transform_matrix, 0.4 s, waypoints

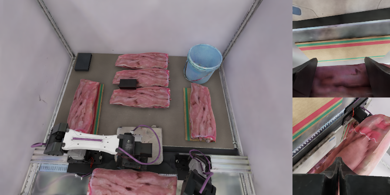R -219 20 126, 43 70 -58, -13 68 72, 0. L -55 22 118, -14 -5 -99, -5 -100 6, 91. Camera -110 -48 968, 47 2 -88, 4 -100 0
right matrix: -0.894 -0.128 0.429 -0.219 0.237 0.678 0.696 0.020 -0.380 0.724 -0.576 0.126; gripper: 0.000
left matrix: 0.989 -0.053 -0.138 -0.055 -0.060 -0.997 -0.048 0.022 -0.135 0.055 -0.989 0.118; gripper: 0.091

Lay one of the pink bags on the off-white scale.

right matrix: -0.809 -0.126 0.574 -0.117 0.333 0.706 0.624 0.018 -0.484 0.696 -0.530 0.170
left matrix: 0.949 -0.175 -0.262 -0.041 -0.181 -0.984 0.001 0.028 -0.258 0.046 -0.965 0.168
